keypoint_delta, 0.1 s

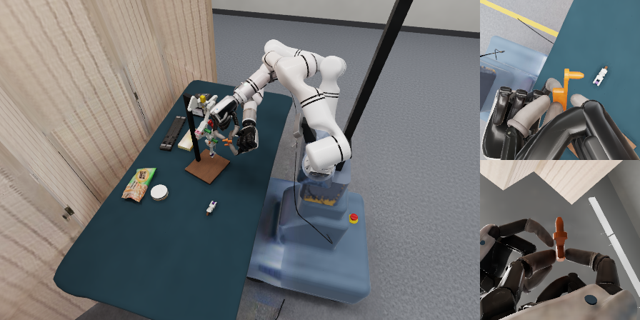R -40 709 686, -63 -55 -54, 21 55 -81, 10, tips 14 97 111, 5 113 147, -8 77 94, -25 82 78, -43 76 77. L -44 684 688, 20 87 -45, -98 13 -17, 23, tips 18 95 115, 44 117 141, 34 76 79, 51 74 70, 61 81 51. Camera 1053, 0 76 64, 100 0 0

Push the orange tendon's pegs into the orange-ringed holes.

R500500500502505492498495508t500500501l500500500 L496479510492501501505500503t500500500i500499500m500500500
